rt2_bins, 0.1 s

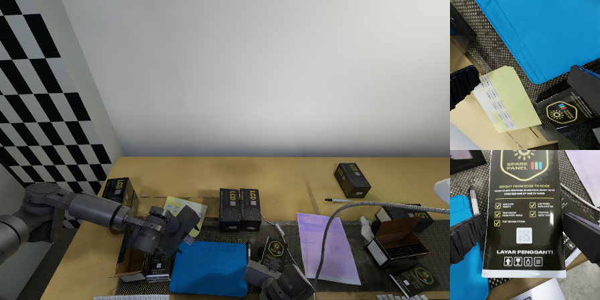R 374 -186 75, 55 -23 -80, -39 -92 -1, 84. L 470 139 112, 20 -16 -97, -76 60 -26, 96. Base. Camera 59 0 953, 75 -1 -66, 0 -100 1

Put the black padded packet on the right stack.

0 126 125 126 130 131 120 76 128 128 128 128 128 128 0 128 128 128
